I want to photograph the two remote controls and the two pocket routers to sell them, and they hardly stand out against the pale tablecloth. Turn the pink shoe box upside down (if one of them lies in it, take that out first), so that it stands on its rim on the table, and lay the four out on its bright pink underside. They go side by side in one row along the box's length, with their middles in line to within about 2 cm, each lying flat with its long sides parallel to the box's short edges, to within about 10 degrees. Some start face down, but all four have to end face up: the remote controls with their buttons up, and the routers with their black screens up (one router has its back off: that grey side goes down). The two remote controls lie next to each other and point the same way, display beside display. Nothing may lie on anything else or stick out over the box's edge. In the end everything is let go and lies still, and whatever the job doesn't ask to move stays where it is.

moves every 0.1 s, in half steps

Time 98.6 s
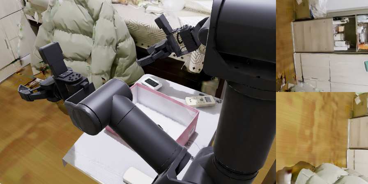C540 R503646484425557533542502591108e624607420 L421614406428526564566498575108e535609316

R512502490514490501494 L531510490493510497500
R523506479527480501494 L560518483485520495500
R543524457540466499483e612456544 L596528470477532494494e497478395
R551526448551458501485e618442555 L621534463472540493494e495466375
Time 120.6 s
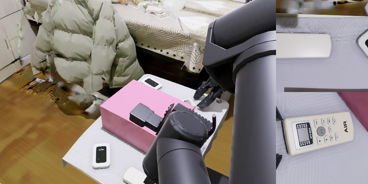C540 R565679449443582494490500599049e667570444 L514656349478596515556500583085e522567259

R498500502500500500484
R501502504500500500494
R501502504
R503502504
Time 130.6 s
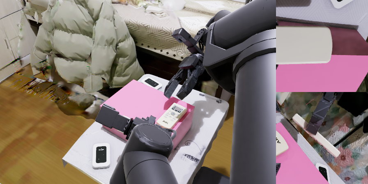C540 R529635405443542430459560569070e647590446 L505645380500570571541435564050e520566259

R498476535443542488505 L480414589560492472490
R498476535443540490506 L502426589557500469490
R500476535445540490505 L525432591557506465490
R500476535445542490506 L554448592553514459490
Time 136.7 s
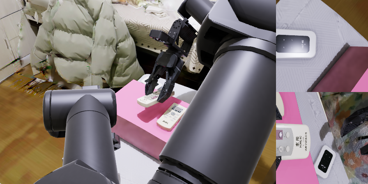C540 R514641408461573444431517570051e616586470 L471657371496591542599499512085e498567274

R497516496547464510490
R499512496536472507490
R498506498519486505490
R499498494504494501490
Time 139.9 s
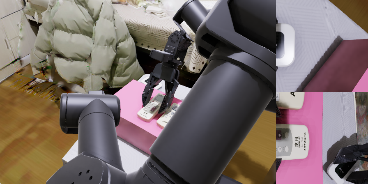C540 R513652407466582454420500560058e608585473 L471670385499591541600499504058e495581290

R500484500 L511370537505532503490
R500470500 L522372541502538502490
R500458522496514511505 L537398556502540502490
R505456546491530518505 L546422573503538504490
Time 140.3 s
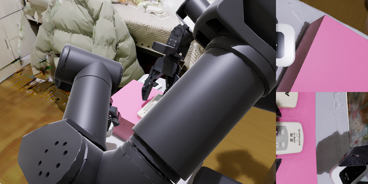C540 R513645410458579455425497566059e613583473 L477648394509591541598500478058e487573294

R520470574486548521512 L572458590500540500490
R524478585481560528510 L581478605502540500490
R534494593480564526515 L587492608502540500490
R540502592482564522511 L585496606500540500490
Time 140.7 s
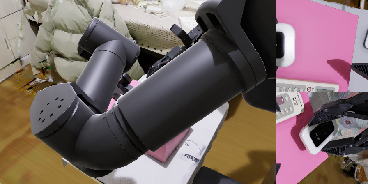C540 R514638425429563468454494589071e638577470 L492644412519591538589500455058e481573311

R539514590484564511512 L570496589500532500490
R539524586484564503508 L549496568500524502490
R532534582487564494507e542530431 L525498534500512500490
R529542578487566486500e522554423 L508498511e504506511
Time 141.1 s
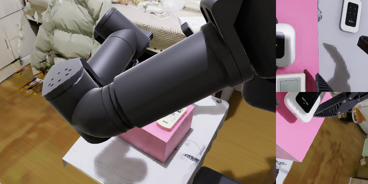C540 R520641444418557499500502600083e652576460 L504644426525591534580500440058e480573327

R523546579488566478500
R517548578489564474500
R509546582491564471500
R509548580489566472500
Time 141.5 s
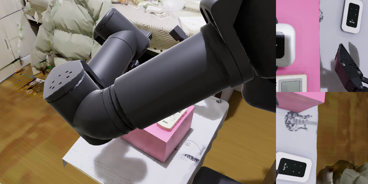C540 R527654462444576533554503584085e644593444 L503644426525591534580500440058e480574327

R503536569492554479500e416572432
R497528551493540485500e427550449
R497514527495522493500
R494502509498506500500
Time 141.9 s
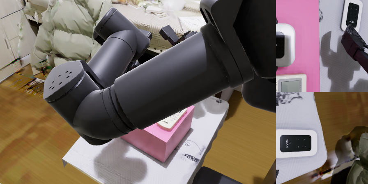C540 R527659471460582541572500569085e632602436 L503644426526591534580500440058e480574327

hold
hold
hold
R491522516 L498510500
R479540528 L496522501
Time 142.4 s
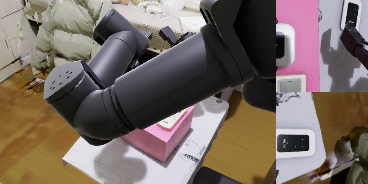C540 R526661473460582541572501569085e631602436 L503645426526590534580500440058e481574327

R465564543502500498494 L496534499
R455578553502500498494 L497540496
R460570546500500498494 L501532494
R466556535 L506522491
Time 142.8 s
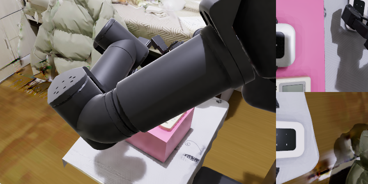C540 R519675483461582542572499569080e622604440 L503651426526590534580500440058e482576326

R475536521 L508510490
R485524509 L512506488
R490512502500500500460 L510504490
R496506499500500500460 L509504492
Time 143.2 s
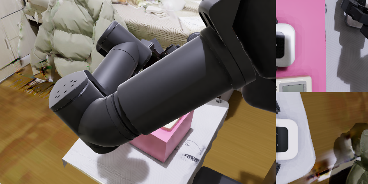C540 R516680485461582542573499569064e619604441 L505652424526590534580500440058e483577325

R497500496500500502465 L503504495
R497500496500498500480 L501506496
R499502496498498500480 L499504496
R497500496498500500480 L499504496
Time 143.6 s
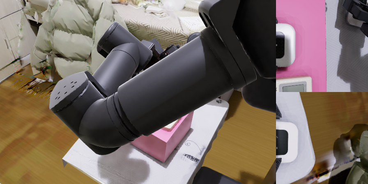C540 R516680485461582542572500569057e619604441 L506652424526590534580500440058e483577325

hold
hold
hold
hold
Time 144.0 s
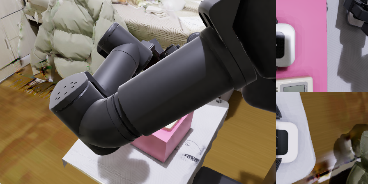C540 R516680485461582542572500569057e619604441 L506653424526591534580500440058e483577324

hold
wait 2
R500480500 L500500500500500500514
R500460500 L500500500500500500507
R488426488502476502490 L500498500500500500505
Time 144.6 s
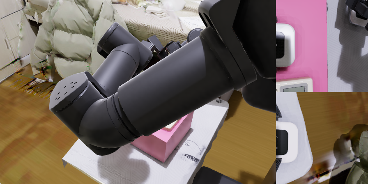C540 R515674483460583540570500571057e619603444 L506653423526591534580500440064e483577324

R481406475502454502490
R472390469502438502490 L498484500
R466388462502428502490 L498468500
R461402452504424501490 L467450486
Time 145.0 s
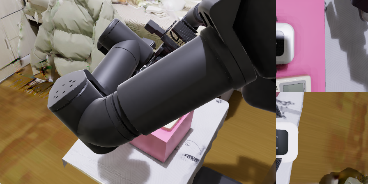C540 R510654474446582516531502595057e621594460 L506649422527591533580499439065e482575323

R458420441504424501490 L439442469
R453444425504426501490 L399442452501498504510
R452462415504426501490 L387446442500500502510
R448482398504424499490 L374450436500498502515
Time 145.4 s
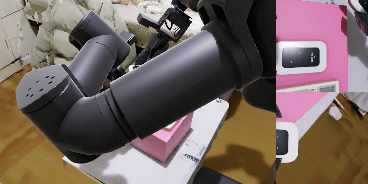C540 R500644457444582486477501597057e613581475 L488638412527590533579499439073e477565311

R446494396504424501490 L372450436501496504510
R445500390502424500490 L394458447501496504510
R445502392502424500490 L417466459500498502506
R453498411502438502490 L456482480
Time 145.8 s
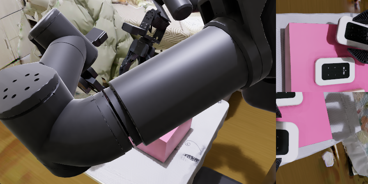C540 R489643435459581459430500571057e596575479 L470631402526591533579500439084e476558302

R465500435502454500490 L478492494
R482502469502476500490 L496498501
R494502491502494500490
R504504501
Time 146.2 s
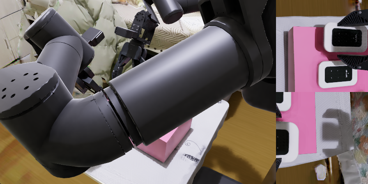C540 R485643429465582454420500560057e588573479 L469631401526591534580500439084e476557301

R504504499
hold
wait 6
R500510500
R498522502
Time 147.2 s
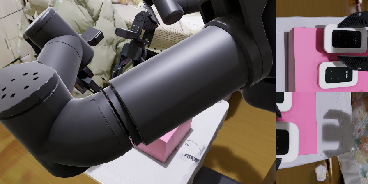C540 R486645429465582454420499560057e588573479 L468631401525591533580500440084e476557301

R500534502
R504538499
R507530497
R509522494
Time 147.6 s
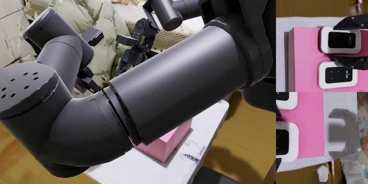C540 R486651429465582454420500560057e589575477 L468631401525591533580500440084e476557301

R509512492
R512508490
R513504492
R511504494
